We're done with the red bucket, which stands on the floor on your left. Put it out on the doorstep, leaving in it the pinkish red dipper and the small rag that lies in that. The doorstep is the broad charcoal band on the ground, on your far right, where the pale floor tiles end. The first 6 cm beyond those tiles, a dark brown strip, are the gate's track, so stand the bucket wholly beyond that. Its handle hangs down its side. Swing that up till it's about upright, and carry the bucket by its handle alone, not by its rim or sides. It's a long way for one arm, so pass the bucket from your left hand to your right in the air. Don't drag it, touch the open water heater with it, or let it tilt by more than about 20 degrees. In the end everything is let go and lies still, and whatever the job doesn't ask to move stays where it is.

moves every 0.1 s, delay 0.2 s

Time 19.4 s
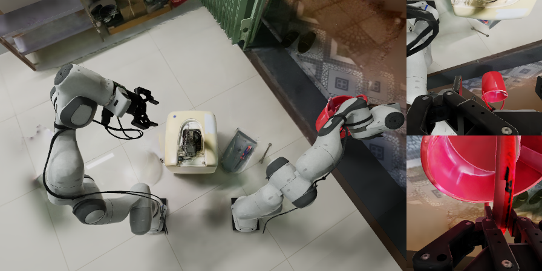C573 R718769370535579550419499558020e594733277 L460706333562579500499501600087e388735256

R549536504500516498490
R548539505500515498490
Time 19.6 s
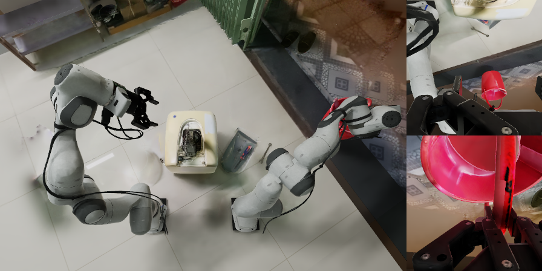C573 R728778371540579545426499568020e597739286 L460706333562579500499501600087e388735256

R542541506500512498490
R538541505500509498490
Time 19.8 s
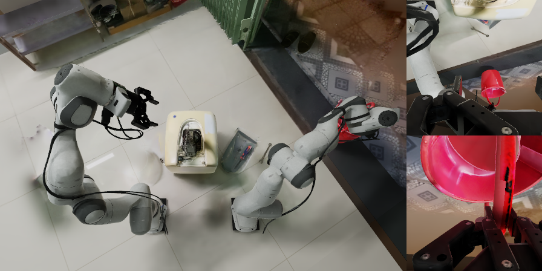C573 R740790372546580539436499577020e603747295 L460706333562579500499501600087e388735256

R529537503500505498490
R523532504
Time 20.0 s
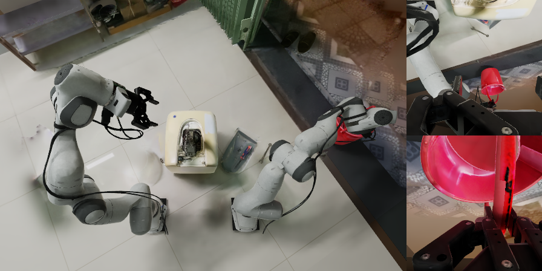C573 R745798372548580537441499580020e606751299 L460706333562579500499501600087e388735256

R517525504
R513521503
